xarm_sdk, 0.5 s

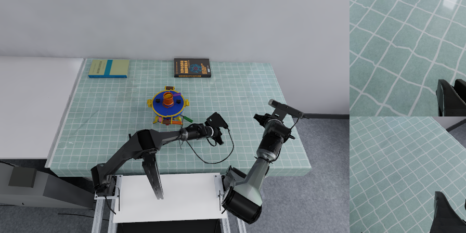R 205 -436 284, 59 -41 -70, -56 -83 1, 25. L 252 -268 68, 33 -59 -74, -89 -46 -2, 10. Camera -194 -8 968, 52 -2 -85, -1 -100 2
right.set_servo_cartesian([204.9, -435.5, 283.9, 178.9, -45.8, -33.3])
right.set_gripper_position(213)
left.set_servo_cartesian([252.4, -268.3, 67.6, -178.6, -42.7, -63.3])
left.set_gripper_position(84)

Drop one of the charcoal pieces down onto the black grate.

right.set_gripper_position(217)
left.set_servo_cartesian([265.6, -250.6, 115.6, -178.9, -42.7, -58.9])
left.set_gripper_position(0)
